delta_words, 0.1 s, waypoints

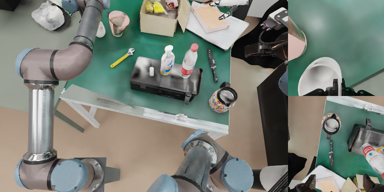R 379 473 368, 0 87 49, -100 -1 1, 87. L -354 821 864, 0 100 0, -68 0 -74, 7. Camera 911, -2 91 41, 100 2 0

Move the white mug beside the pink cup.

L up 4 tipaway 0 close 7
